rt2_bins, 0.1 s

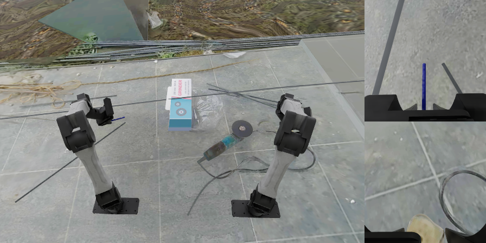R 368 -530 26, -14 -63 -76, -98 22 0, 74. L 457 445 7, 40 -47 -79, -90 -34 -26, 29. Camera -198 -22 946, 57 4 -82, 3 -100 -3

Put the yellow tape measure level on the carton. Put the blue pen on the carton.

0 128 128 128 128 128 128 0 128 128 128 128 128 128 156
